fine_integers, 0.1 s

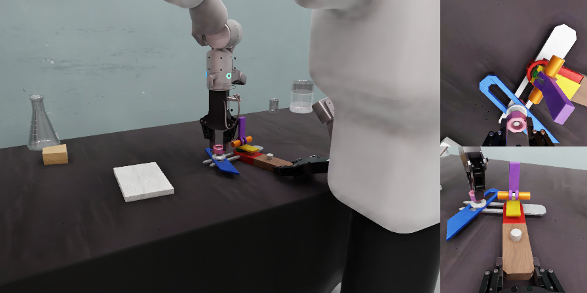R 352 -71 13, 90 28 -34, 30 -96 0, 42. L 468 44 49, 1 0 -100, -74 -67 -1, 28. Camera -321 454 366, 83 -44 -34, -46 -89 0
35180,-7070,1299,-24122,-3623,-16913,4190,46810,4412,4882,-28683,12686,-63,2784

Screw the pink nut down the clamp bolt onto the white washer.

35188,-7084,1302,-24121,-3633,-16918,0,46463,4308,4800,-27165,15761,56,0
